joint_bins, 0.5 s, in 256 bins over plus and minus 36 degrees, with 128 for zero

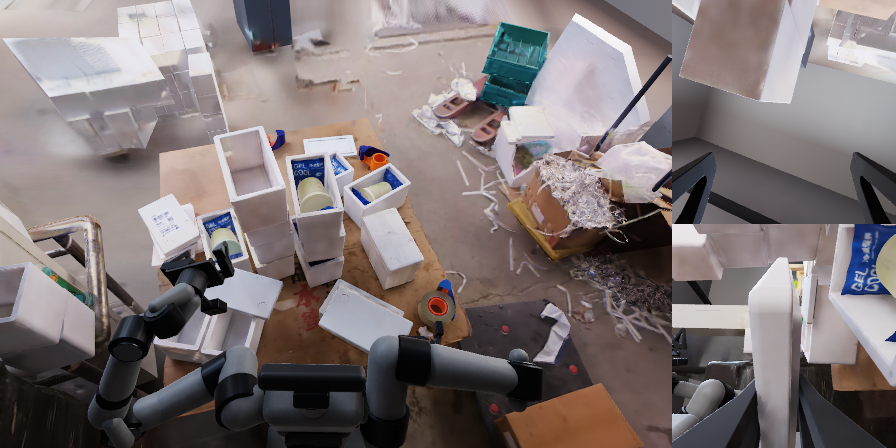R joints -47 87 -102 -95 111 15 -82, 218 -245 242, 47 88 3, 2 2 -100, 21. L joints 32 75 127 -136 20 -47 -83, 278 249 646, 94 3 -35, -13 95 -28, 89. Camera -151 -27 1382, 57 -1 -82, 1 -100 2

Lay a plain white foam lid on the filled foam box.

134 121 134 142 130 130 123 49 128 128 128 128 128 128 128 252
